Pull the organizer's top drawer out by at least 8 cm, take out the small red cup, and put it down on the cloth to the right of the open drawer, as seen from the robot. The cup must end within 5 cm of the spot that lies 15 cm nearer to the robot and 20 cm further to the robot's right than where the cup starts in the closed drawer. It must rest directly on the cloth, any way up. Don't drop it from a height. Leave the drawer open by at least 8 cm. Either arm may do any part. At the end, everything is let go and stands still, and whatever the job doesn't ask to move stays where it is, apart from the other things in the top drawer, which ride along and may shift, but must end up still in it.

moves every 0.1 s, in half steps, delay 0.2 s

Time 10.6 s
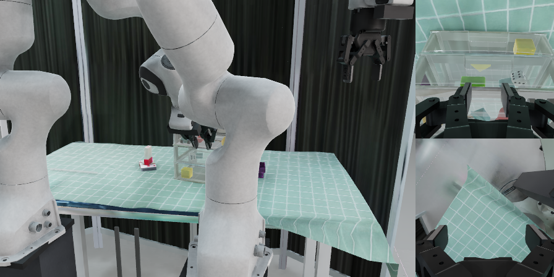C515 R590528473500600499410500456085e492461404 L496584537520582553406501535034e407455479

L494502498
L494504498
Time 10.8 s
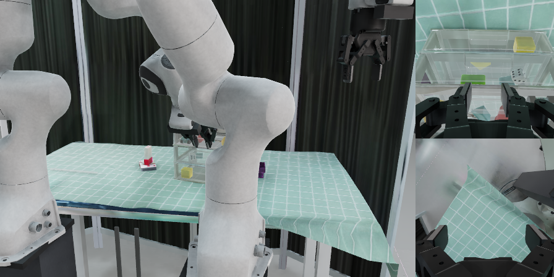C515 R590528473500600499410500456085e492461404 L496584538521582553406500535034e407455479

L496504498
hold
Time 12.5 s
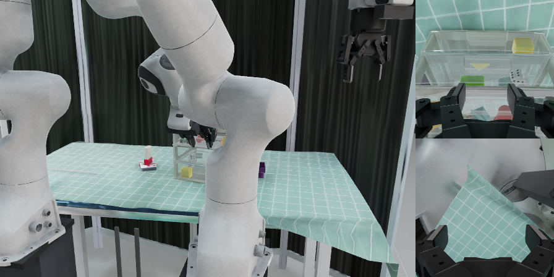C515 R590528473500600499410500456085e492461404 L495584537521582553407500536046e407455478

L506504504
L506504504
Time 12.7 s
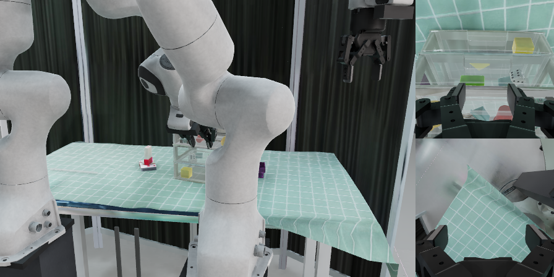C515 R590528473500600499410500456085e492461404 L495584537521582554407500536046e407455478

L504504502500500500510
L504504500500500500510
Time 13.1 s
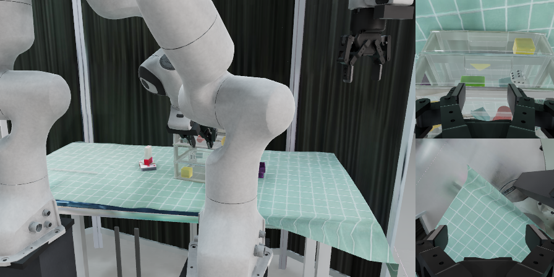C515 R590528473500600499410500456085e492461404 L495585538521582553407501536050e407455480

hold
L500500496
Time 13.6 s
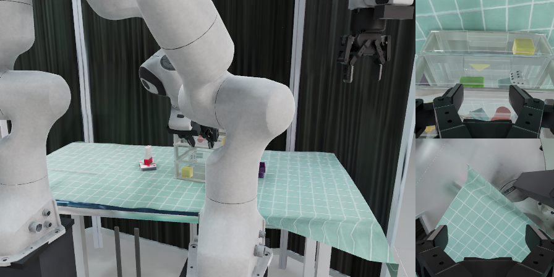C515 R590528473500600499410500456085e492461404 L495585538521582553406501535053e407455480

L500500496
L498500490
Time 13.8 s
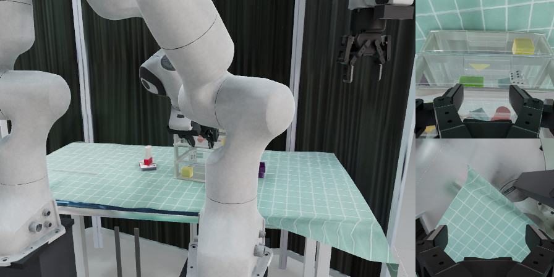C515 R590528473500600499410500456085e492461404 L495585539521582553406501535053e407455480

L497500486
L491500474
L488500461
L481500445
L475500431
L468500418
L464500410
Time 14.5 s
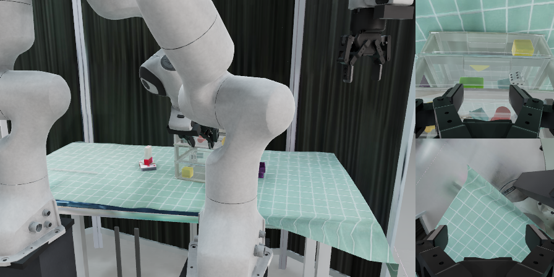C515 R590528473500600499410500456085e492461404 L495585538520582553406501535053e407455480

L460500410
L458500412
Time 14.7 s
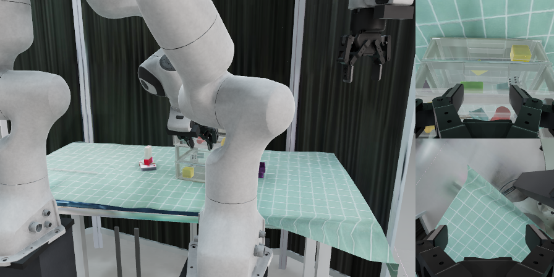C515 R590528473500600499410500456085e492461404 L495585535520582553406500535053e407455477

L460498416
L462498424
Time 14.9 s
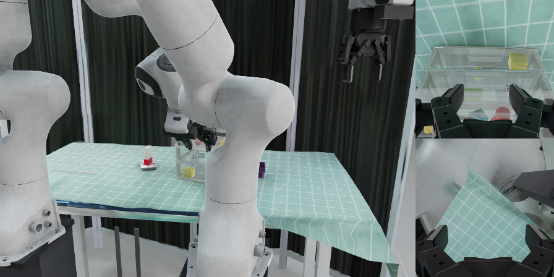C515 R590528473500600499410500456085e492461404 L493585529520582553407499536053e407454470

L467498438
L471498447
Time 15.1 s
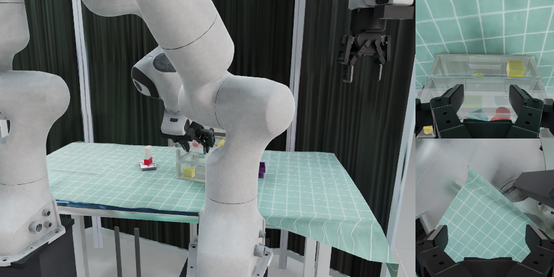C515 R590528473500600499410500456085e492461404 L492585525520583553407499536053e407453466

L474498455
L476498459
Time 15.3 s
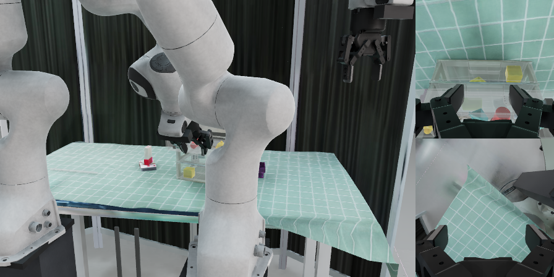C515 R590528473500600499410500456085e492461404 L490585521519582553407499536053e406453461

L478498463
L478498465
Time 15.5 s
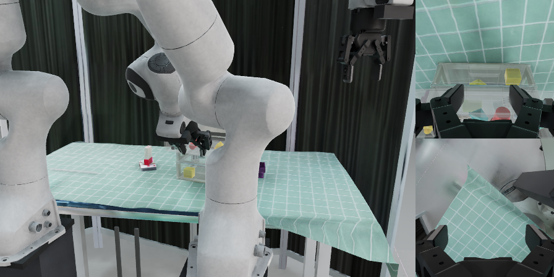C515 R590528473500600499410500456085e492461404 L489585518519582553407499536053e406453458

L478498465
L479498471
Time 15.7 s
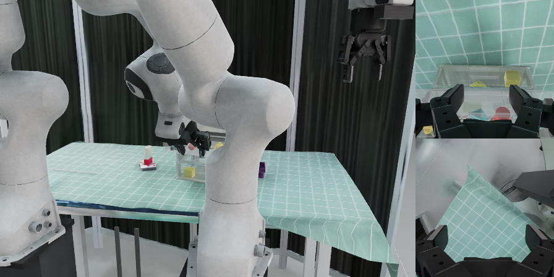C515 R590528473500600499410500456085e492461404 L488585517519582553407499536053e405453456

L481498477
L483496481
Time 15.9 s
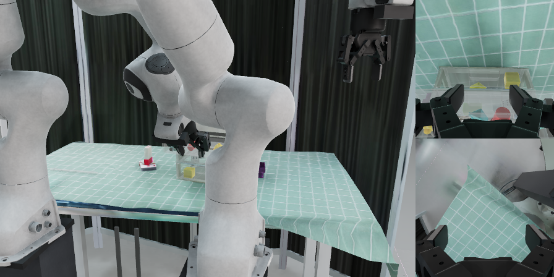C515 R590528473500600499410500456085e492461404 L488585515519582553406499535053e405453455

L485496485
L485498485
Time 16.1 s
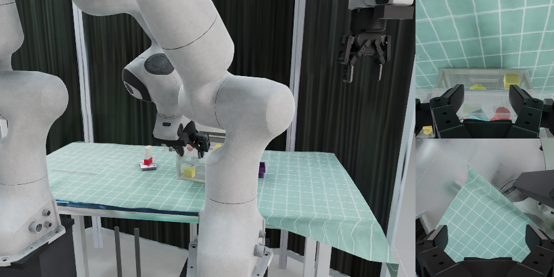C515 R590528473500600499410500456085e492461404 L488585515519582553406499535053e405453454

L485498483500500496488
L485496485500500498488
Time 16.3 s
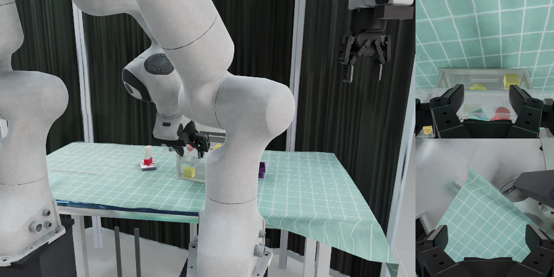C515 R590528473500600499410500456085e492461404 L488585514519582553407499536053e405453453

L486494491502500498488
L488492497
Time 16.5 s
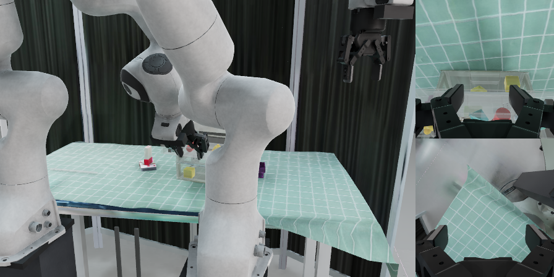C515 R590528473500600499410500456085e492461404 L487585513520583552407500536048e404453452

L490490506
L492488508504496498500
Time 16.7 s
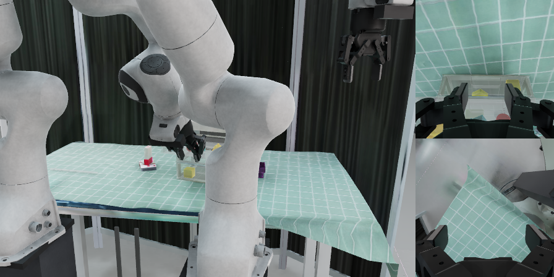C515 R590528473500600499410500456085e492461404 L486586511521583551407500537041e404453451

L500500500500500500500
hold
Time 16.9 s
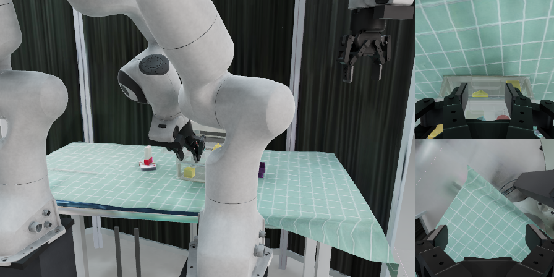C515 R590528473500600499410500456085e492461404 L486586511521583551407500538041e404453451

hold
L498500504
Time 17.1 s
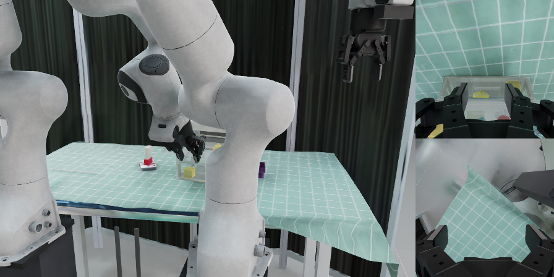C515 R590528473500600499410500456085e492461404 L486586510521583551408500538041e404453451

L498500506
L498500506
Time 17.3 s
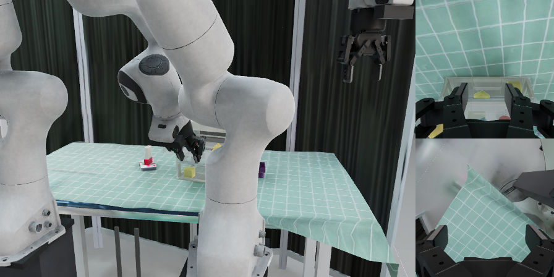C515 R590528473500600499410500456085e492461404 L487586510521583551408500538041e404453450

L496498498
L492496492496498500500
L489490479494498500500
L485484473492500500500
L481474475494500498500
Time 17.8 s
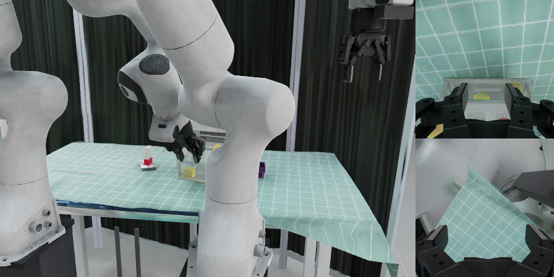C515 R590528473500600499410500456085e492461404 L486587509520584550407500538041e404453450

L479464479494500496500
L479456485496500496500
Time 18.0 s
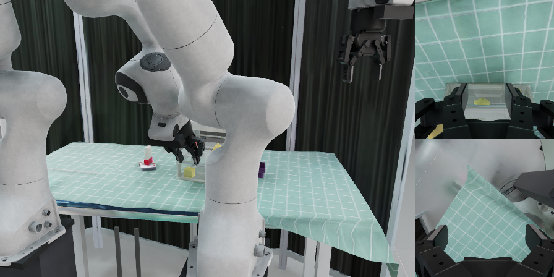C515 R590528473500600499410500456085e492461404 L486587507520586546407501538041e402453450

L479450489496502496500
L476444495494502498500
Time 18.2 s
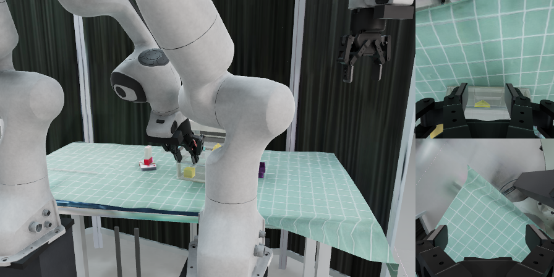C515 R590528473500600499410500456085e492461404 L485586505520587545407502537041e400453448

L474440499494500498500
L476432503492500500500
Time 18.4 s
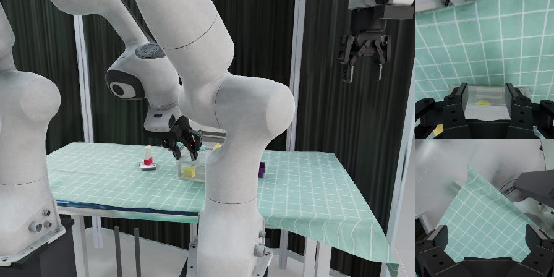C515 R590528473500600499410500456085e492461404 L484582504521588542408504538041e394453447

L478426507488500499500
L485424519486500499500
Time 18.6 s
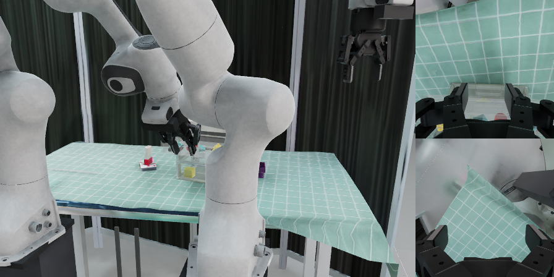C515 R590528473500600499410500456085e492461404 L483578504521589539408505538041e388453446

L491424530482502499500
L500438548480502499500
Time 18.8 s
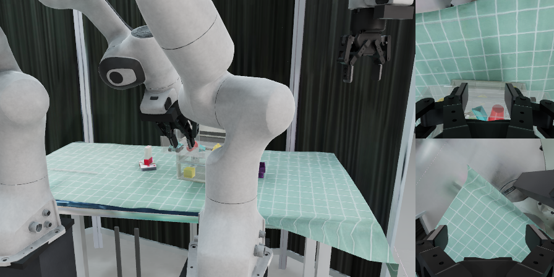C515 R590528473500600499410500456085e492461404 L482574505521590537408506538041e383453446

L507452562480502499500
L515470573480500501500
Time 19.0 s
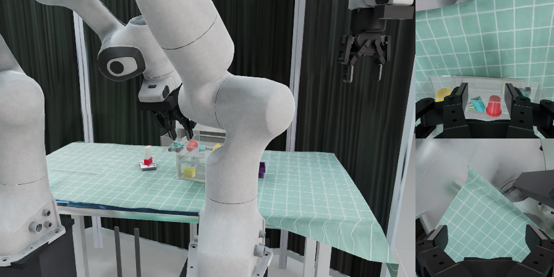C515 R590528473500600499410500456085e492461404 L481568508522592532408509538041e376453448

L518486577480500503500
L526502579478500503500
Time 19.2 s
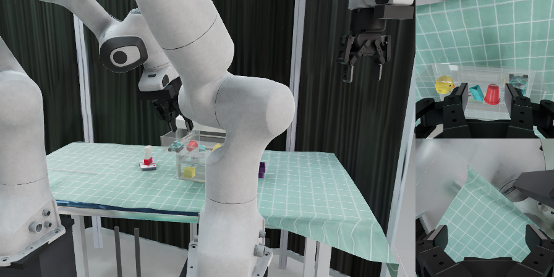C515 R590528473500600499410500456085e492461404 L481564513524593528408512538041e374453450

L530514580476502505500
L529520559482502505500
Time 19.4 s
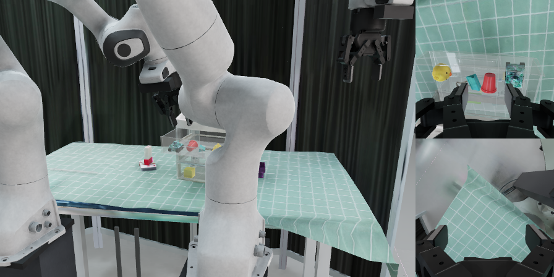C515 R590528473500600499410500456085e492461404 L481561518525594524408515537041e374453453

L528530551484502505500
L528536541488500505500
